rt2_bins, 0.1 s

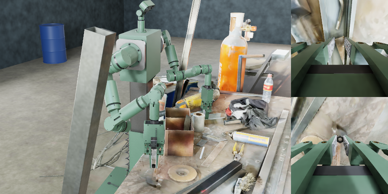R 346 -646 99, 0 0 -100, -97 -25 0, 18. L 472 118 37, 0 0 -100, 57 -82 1, 27. Base. Camera 722 -1843 892, -31 89 -34, 94 33 0

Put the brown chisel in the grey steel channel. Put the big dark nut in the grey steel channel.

0 128 128 128 128 128 128 226 128 128 124 128 128 128 204 128 128 128
